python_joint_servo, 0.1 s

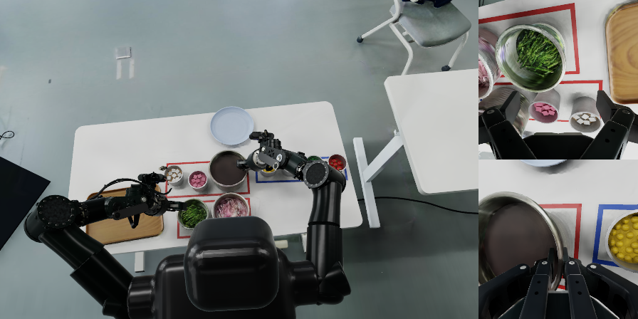R joints 87 -10 -31 52 -12 32 -17, 462 -89 96, 19 32 -93, 2 -95 -32, 13. L joints -111 43 43 -114 21 -17 24, 301 190 168, 18 -20 -96, 16 97 -17, 87. Camera -36 -47 1313, 40 -1 -91, -7 -100 -2
right.servo_j([1.510, -0.166, -0.533, 0.907, -0.215, 0.561, -0.303])
right.gripper.move(0.013)
left.servo_j([-1.934, 0.754, 0.759, -1.994, 0.374, -0.291, 0.417])
left.gripper.move(0.087)

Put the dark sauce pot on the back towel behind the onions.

right.servo_j([1.511, -0.163, -0.536, 0.906, -0.210, 0.547, -0.311])
right.gripper.move(0.046)
left.gripper.move(0.088)
